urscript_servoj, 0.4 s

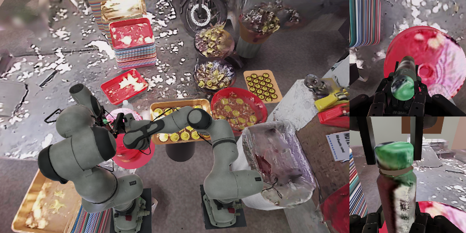R joints 3 83 61 -103 -5 206 -74, 463 407 535, 25 88 -40, 97 -25 4, 46. L joints 16 -3 3 -140 -5 137 -63, 457 404 633, 4 -5 -100, 100 -9 5, 38. Camera -170 4 1715, 51 -3 -86, -7 -100 0
servoj([0.0579, 1.4485, 1.0661, -1.7907, -0.0935, 3.6008, -1.2864]) # right
rq_move(122) # right
servoj([0.2761, -0.0447, 0.0579, -2.4404, -0.0905, 2.3995, -1.0997]) # left
rq_move(144) # left

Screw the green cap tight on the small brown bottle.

rq_move(236) # right
servoj([0.2707, -0.0247, 0.0606, -2.4423, -0.0953, 2.4199, -1.0770]) # left
rq_move(254) # left
